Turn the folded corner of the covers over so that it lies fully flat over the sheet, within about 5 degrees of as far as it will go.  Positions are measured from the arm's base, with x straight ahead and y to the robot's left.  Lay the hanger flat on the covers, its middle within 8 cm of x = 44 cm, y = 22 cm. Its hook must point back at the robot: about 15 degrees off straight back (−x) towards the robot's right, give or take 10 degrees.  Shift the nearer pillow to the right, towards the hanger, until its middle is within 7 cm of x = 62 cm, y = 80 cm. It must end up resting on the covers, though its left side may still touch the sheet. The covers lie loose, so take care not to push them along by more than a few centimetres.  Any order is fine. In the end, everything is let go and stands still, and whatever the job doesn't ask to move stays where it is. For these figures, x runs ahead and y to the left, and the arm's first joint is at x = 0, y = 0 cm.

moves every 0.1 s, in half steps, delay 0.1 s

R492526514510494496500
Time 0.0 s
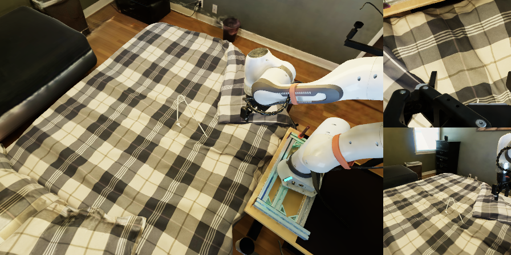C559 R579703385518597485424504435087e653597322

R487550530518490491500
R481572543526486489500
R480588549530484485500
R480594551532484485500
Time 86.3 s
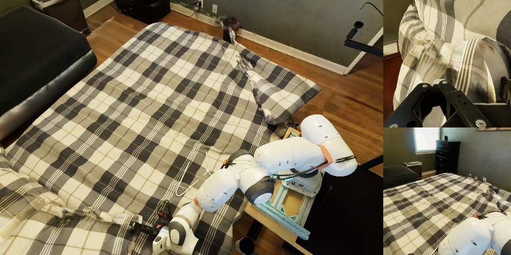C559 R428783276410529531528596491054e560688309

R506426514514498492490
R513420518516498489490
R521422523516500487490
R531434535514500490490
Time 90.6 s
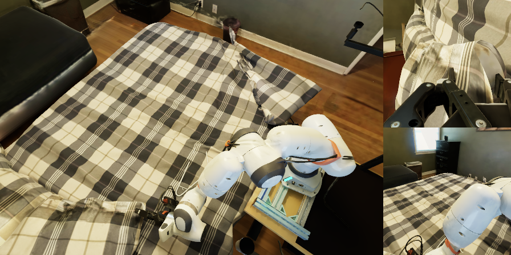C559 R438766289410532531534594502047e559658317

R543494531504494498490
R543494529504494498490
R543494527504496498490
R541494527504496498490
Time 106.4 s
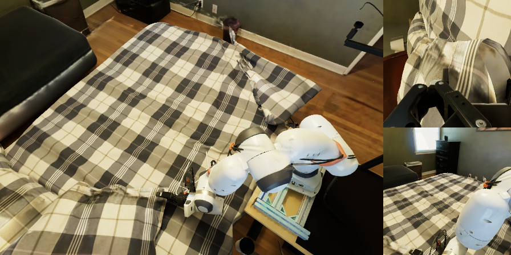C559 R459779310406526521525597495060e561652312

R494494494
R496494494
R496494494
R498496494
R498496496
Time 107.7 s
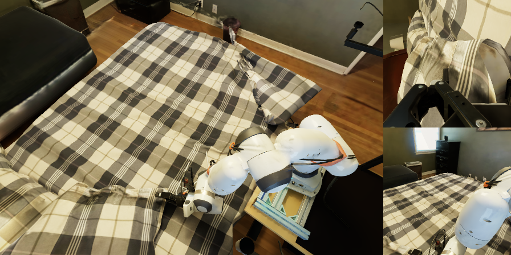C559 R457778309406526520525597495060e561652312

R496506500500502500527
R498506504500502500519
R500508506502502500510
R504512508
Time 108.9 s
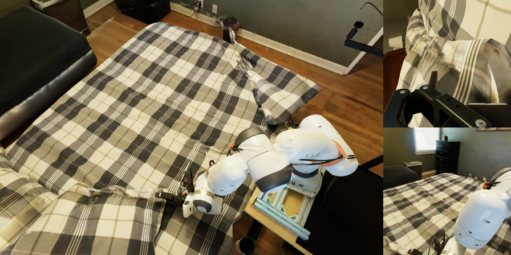C559 R457779309406526520526596496087e561653312

R555490478
R569484474
R577470471
R579458471e535440467
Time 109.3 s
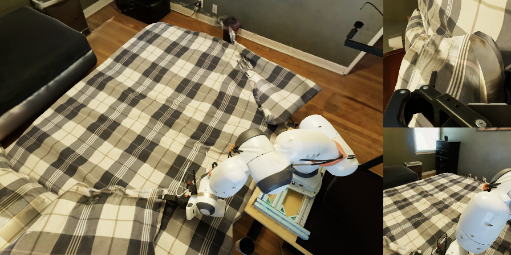C559 R462780306406526520526597496087e562652311

R585438471e543420471
R587418473
R591400473
R595388475
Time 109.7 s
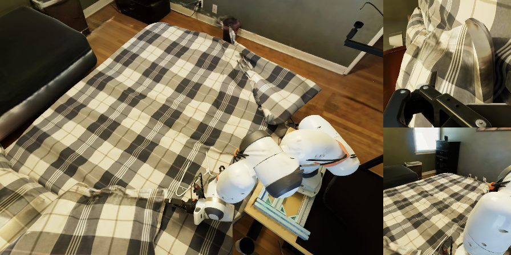C559 R471777300406526520526596497087e565647307

R576408486
R556430496
R534454507
R522468511
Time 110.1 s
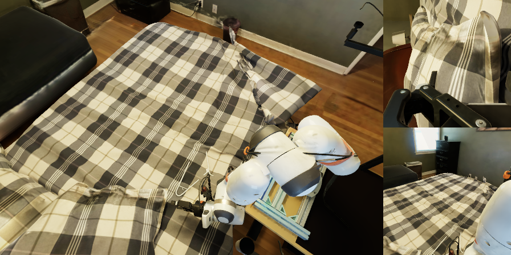C559 R479767297406527520526596496087e571637306

R518476509
R514478508
R512480506
R508482502
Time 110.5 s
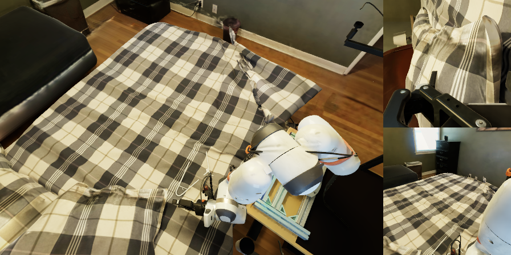C559 R481766298406526521526597496087e572635306

R506488498
R504494496
hold
R500504498
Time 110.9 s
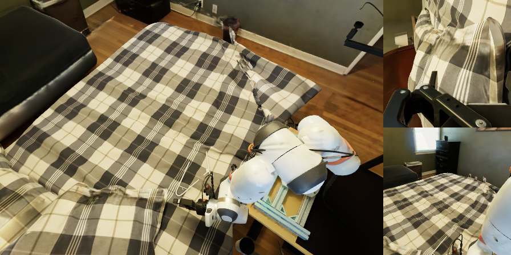C559 R482763298406526521525597496087e573633306

R498506500
R496506502
R496506502
R496506502
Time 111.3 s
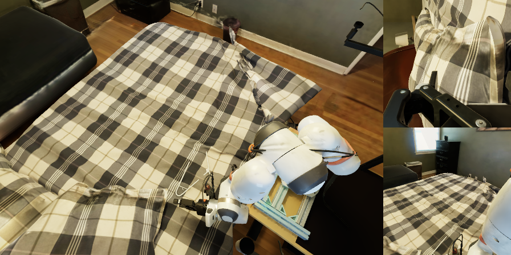C559 R482763298406526521525597496087e573633306

R496506502
R496506500
R496506500
R498506500
R498506500
R496504498
R496504498
R496502496
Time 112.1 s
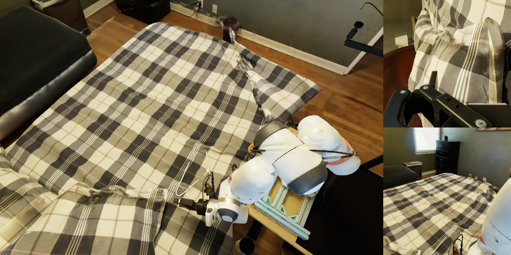C559 R482764298406526521525597496087e573633306

R496500498
hold
hold
hold
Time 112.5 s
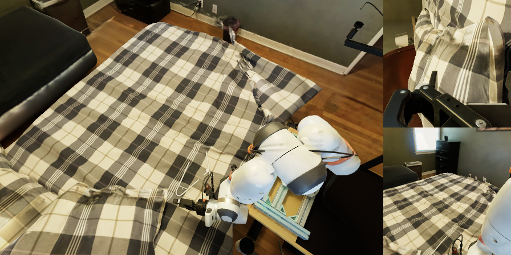C559 R482764298406526521525597496087e573633306

hold
hold
hold
hold
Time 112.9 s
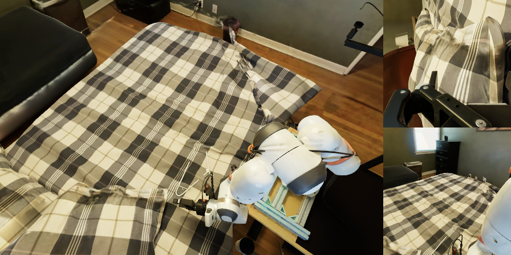C559 R482764298406525521525597495087e573633306

hold
hold
hold
hold
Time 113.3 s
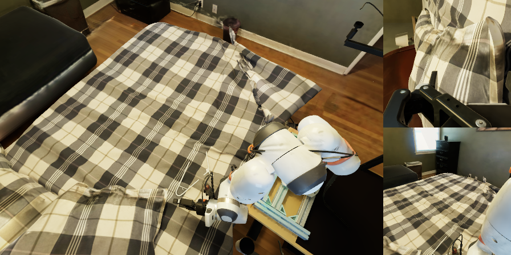C559 R482764298406525521525597495087e573633306

hold
hold
hold
hold
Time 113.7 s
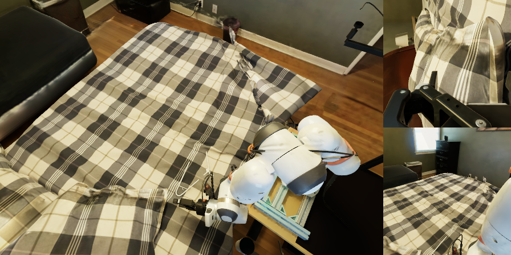C559 R482764298406525521525597495087e573633306

done
